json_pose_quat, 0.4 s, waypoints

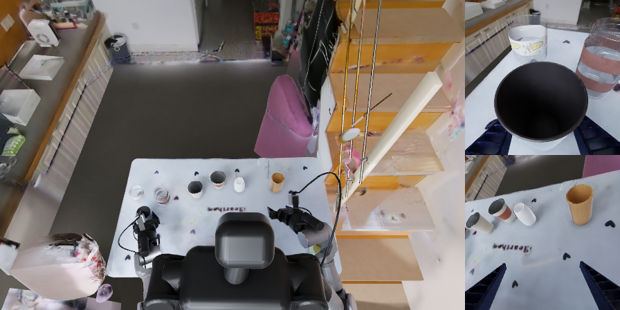R 360 -202 214, 70 38 -60, 19 -91 -36, 102. L 381 487 60, 87 32 -38, 35 -94 0, 68. Camera -125 -9 1427, 54 2 -84, 0 -100 -2
{"right": {"position": [0.360, -0.202, 0.214], "rotation": [0.207, -0.895, -0.016, -0.395], "gripper": 0.102}, "left": {"position": [0.381, 0.487, 0.060], "rotation": [0.100, -0.817, -0.144, -0.550], "gripper": 0.068}}

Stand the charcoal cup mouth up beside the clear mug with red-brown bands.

{"right": {"position": [0.359, -0.202, 0.214], "gripper": 0.103}, "left": {"position": [0.382, 0.486, 0.060], "rotation": [0.099, -0.814, -0.144, -0.554], "gripper": 0.103}}
